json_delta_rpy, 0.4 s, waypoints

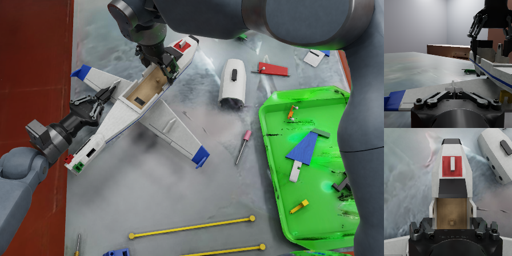R 602 -71 122, 4 -5 -100, -87 -50 -1, 72. L 641 53 80, 50 -86 -12, -87 -50 0, 4. Camera 113 41 900, 38 -16 -91, -38 -92 0

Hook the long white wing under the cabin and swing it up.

{"right": {"position": {"x": 0.1, "y": 0.4, "z": 0.3}, "rotation": {"roll": -0.1, "pitch": 0.0, "yaw": 0.0}, "grip": 0.30}, "left": {"position": {"x": 3.9, "y": -1.3, "z": 9.3}, "rotation": {"roll": -0.8, "pitch": -0.7, "yaw": 0.1}, "grip": 0.00}}
